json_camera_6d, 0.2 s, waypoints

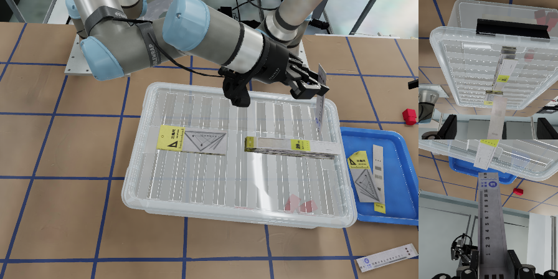R 221 -113 551, 87 21 45, -14 -76 63, 34. L 461 -83 607, -82 28 50, 1 88 -48, 87. Camera 830, 6 -49 -87
{"right": {"position": [0.221, -0.113, 0.551], "rotation": [-0.479, 0.611, 0.631, -0.143, -0.763, 0.630], "gripper": 0.034}, "left": {"position": [0.461, -0.083, 0.607], "rotation": [0.577, 0.389, 0.718, 0.006, 0.877, -0.480], "gripper": 0.087}}

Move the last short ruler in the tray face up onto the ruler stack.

{"right": {"position": [0.177, -0.076, 0.578], "rotation": [-0.405, 0.878, 0.256, -0.367, -0.412, 0.834], "gripper": 0.000}, "left": {"position": [0.526, -0.023, 0.668], "rotation": [0.864, 0.231, 0.448, 0.017, 0.875, -0.484], "gripper": 0.087}}
